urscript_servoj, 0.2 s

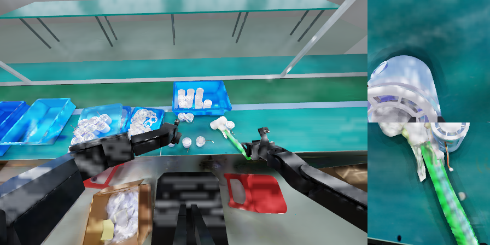R joints 19 55 31 -119 -45 -32 27, 380 -298 183, 63 12 -77, 17 -98 -1, 57. L joints 31 -23 -78 86 52 43 -67, 442 97 71, 1 -1 -100, -34 -94 0, 13. Torso joints 0. Base. Camera 215 24 692, 50 1 -87, -1 -100 -1
servoj([0.3322, 0.9677, 0.5413, -2.0798, -0.7861, -0.5550, 0.4664]) # right
rq_move(109) # right
servoj([0.5461, -0.4061, -1.3641, 1.5085, 0.9127, 0.7506, -1.1725]) # left
rq_move(223) # left
set_torso([0.000])
set_base([0.000, 0.000, 0.0000])

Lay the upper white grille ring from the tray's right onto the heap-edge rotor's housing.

rq_move(106) # right
servoj([0.5461, -0.4030, -1.3651, 1.5085, 0.9093, 0.7550, -1.1723]) # left
rq_move(233) # left
set_base([0.000, 0.000, -0.0001])
